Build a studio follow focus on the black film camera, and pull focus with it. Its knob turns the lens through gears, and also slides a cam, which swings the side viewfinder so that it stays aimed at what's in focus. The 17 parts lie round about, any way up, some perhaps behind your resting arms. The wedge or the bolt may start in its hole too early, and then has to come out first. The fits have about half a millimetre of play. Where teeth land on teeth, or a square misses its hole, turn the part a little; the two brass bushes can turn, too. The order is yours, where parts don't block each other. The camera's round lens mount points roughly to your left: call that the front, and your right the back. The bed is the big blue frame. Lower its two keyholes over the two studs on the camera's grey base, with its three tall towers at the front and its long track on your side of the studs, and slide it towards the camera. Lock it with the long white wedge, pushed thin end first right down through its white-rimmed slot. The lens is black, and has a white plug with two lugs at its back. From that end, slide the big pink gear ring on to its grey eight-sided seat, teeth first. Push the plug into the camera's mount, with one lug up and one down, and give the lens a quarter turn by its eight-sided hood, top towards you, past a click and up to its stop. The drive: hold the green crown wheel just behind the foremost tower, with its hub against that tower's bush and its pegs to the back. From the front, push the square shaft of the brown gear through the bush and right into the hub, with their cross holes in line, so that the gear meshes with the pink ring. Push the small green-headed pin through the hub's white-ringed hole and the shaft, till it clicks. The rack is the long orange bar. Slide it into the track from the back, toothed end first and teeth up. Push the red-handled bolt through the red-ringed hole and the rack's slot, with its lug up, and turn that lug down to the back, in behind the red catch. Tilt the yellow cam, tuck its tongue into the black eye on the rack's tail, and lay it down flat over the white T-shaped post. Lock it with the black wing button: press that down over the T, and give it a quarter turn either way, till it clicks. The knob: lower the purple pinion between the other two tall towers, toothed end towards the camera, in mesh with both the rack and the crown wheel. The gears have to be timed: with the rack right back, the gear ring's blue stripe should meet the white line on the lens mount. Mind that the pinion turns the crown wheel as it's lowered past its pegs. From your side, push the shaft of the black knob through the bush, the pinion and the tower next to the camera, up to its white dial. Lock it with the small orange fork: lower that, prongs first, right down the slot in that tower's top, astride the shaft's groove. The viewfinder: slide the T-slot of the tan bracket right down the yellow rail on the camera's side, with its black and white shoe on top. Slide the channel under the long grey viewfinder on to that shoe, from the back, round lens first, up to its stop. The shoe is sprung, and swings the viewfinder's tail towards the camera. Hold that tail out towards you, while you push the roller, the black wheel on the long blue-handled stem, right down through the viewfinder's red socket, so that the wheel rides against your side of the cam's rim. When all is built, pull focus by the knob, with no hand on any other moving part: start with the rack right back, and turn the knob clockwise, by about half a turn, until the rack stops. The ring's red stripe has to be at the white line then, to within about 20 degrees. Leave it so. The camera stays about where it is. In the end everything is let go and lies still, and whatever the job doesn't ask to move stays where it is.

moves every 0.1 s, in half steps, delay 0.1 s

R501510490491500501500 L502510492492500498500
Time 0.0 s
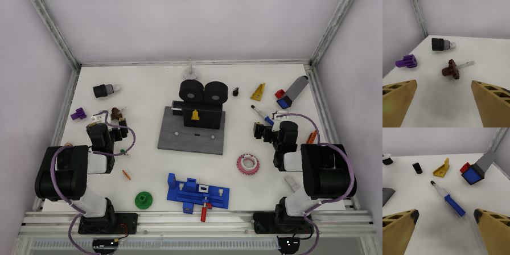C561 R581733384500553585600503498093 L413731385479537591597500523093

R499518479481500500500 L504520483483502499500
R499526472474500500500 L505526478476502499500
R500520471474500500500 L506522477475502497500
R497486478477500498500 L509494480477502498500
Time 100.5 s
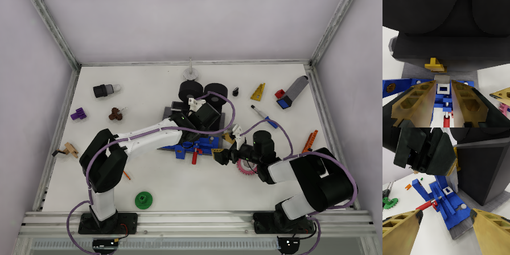C561 R523724358419537546556524579079 L502721374505576565600500492025

L495524492
L492528488493500504490
L492530488493500504490
L491532487492500505490
L491532487492500505490
L491532487492500505490
L491532487492500505490
L491532487492500505490
L491532487492500505490
L491532487492500505490
L491532487492500505490
L491532487492500505490
L491532487492500505490
L491532487492500505490
L491532487492500505490
L491532487492502505490
L491532487492500505490
L491532487492500505490
L491532487492500505490
L491528487492500505490
L489522486493500507490
L491510489494500506490
L492498491496500505490
L494486494497500502490
L495474496498500501490
L499466498500500500490
L503460501
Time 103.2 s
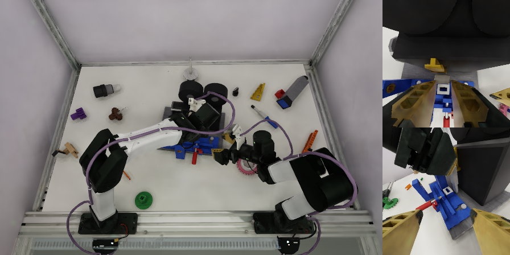C561 R523724358419537546556524579079 L502721374505576565600500492025

L503460501
L504460502
L505462504504498495490
L505462504506498494490
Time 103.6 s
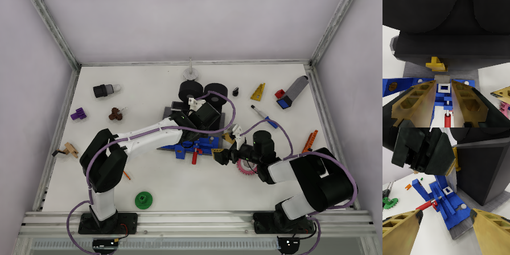C561 R523724358419537546556524579079 L502721373504577564600501492025

L505462504506498494490
L505462504506498494490
L505462504506498494490
L505466504506498494490
L502474503505500497490
L501480502
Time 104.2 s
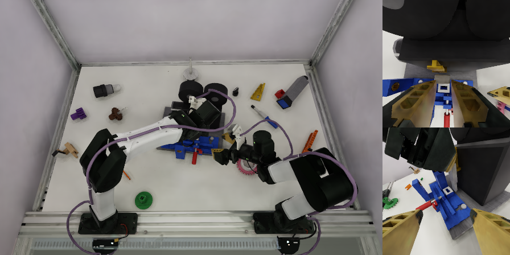C561 R523724358419537546556524579079 L502719374505577564600501492025

L500482500
L501482502
L501482502
L499488503
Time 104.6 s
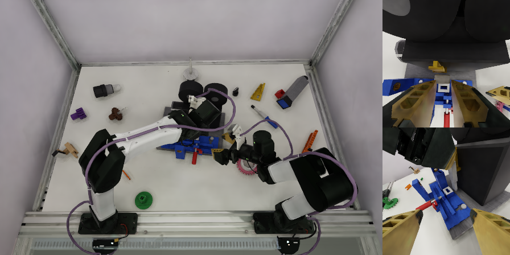C561 R523724358419537546556524579080 L502718374505576564600500492025

L499494503
hold
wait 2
L491494494498498504490
L483488485495498508490
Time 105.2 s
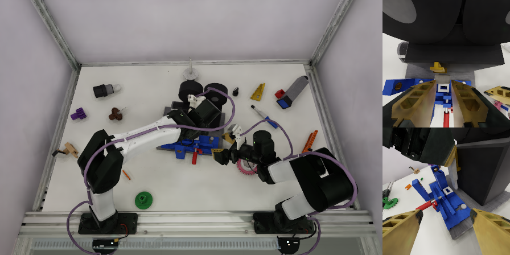C561 R523724358419537546556524579080 L502717374506576565600500492025

L489470469487506506490
L495454456483512504490
L506436446480520499490
L512432437477526494490
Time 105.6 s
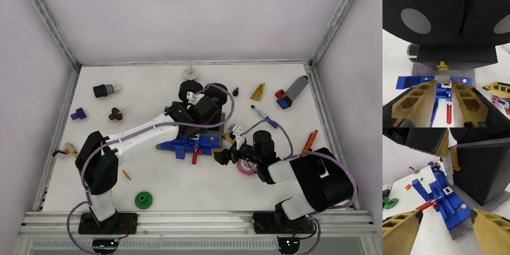C561 R523724358419537546556524579080 L500710372505577563600501491025

L516438433474532493490
L513444427474534493490
L511448426474534493490
L509448422476536492490
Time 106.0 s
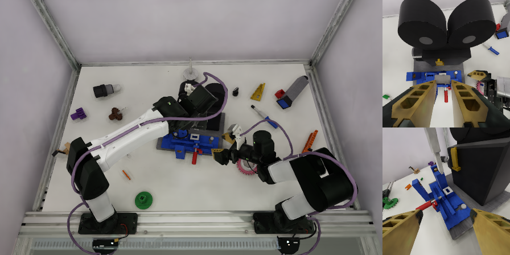C561 R523724358419537546556524579080 L502696366516580558598494482025

L511464436480530494490
L507464434480530494490
L505462430480532494490
L505452423480534491490
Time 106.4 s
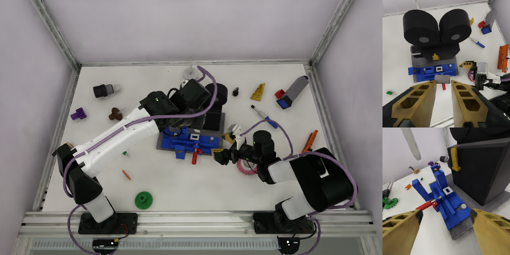C561 R523724358419537546556524579080 L501686359525582551595488473025

L505462435483530492490
L503460431482530490490
L500460426482532490490
L498454420482534490490
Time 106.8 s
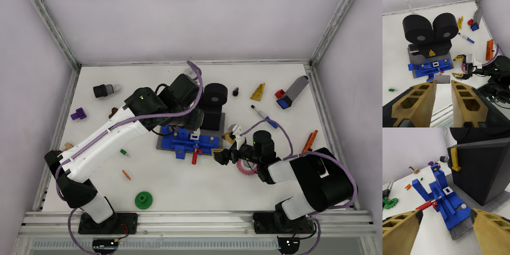C561 R523724358419537546556524579080 L500677352534582545592482465025

L499464432485530491490
R502514499491500494494 L496474438486528493490
R501528497485502488494 L492488443485526495490
R501540497479502483500 L490488447485526495490
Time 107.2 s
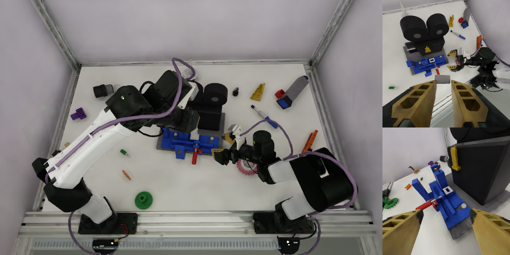C561 R524725358420539545556525579076 L497669345542582540587476457025

R500542500477502479500 L486482449486526493490
R491532504479500475486 L467498450482522495490
R483522506481498474486 L446518454478516500490
R478516507481496471493 L431540456474514505490
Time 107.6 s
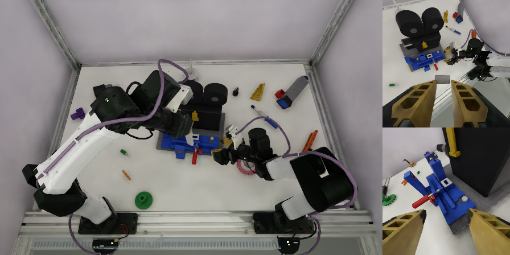C561 R522730358423549540558529576065 L492665339547582534583472452025

R489512505488498477500 L456548462476514506490
R493512497486498475486 L464556459473514506490
R495510492485496474486 L462558453470514505490
R486502493487494473493 L446564447467512505490
